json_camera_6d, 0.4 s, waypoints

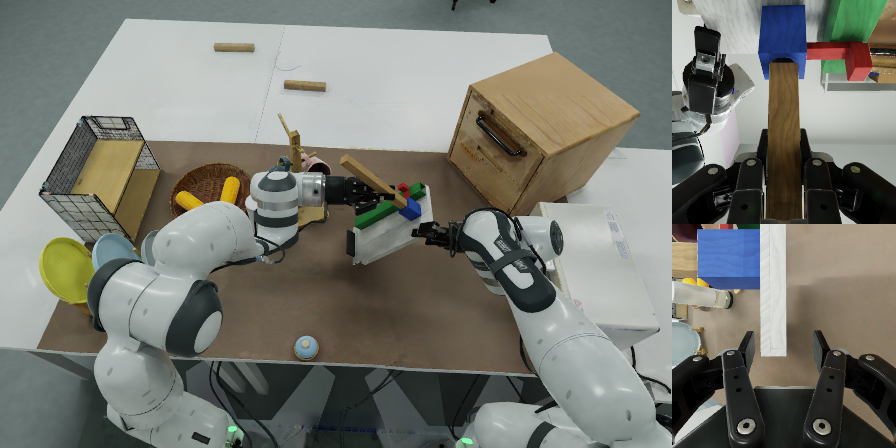R 225 34 1070, -59 2 80, 74 39 54, 54. L 136 -79 1035, 100 5 -6, 7 -84 54, 23. Camera 1126, -1 -55 -83
{"right": {"position": [0.225, 0.034, 1.070], "rotation": [0.306, -0.919, 0.248, 0.745, 0.393, 0.539], "gripper": 0.054}, "left": {"position": [0.136, -0.079, 1.035], "rotation": [0.024, 0.541, 0.841, 0.069, -0.840, 0.539], "gripper": 0.023}}

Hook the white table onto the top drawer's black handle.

{"right": {"position": [0.215, 0.025, 1.074], "rotation": [0.310, -0.919, 0.245, 0.737, 0.395, 0.549], "gripper": 0.055}, "left": {"position": [0.136, -0.079, 1.035], "rotation": [0.024, 0.541, 0.841, 0.069, -0.840, 0.539], "gripper": 0.000}}
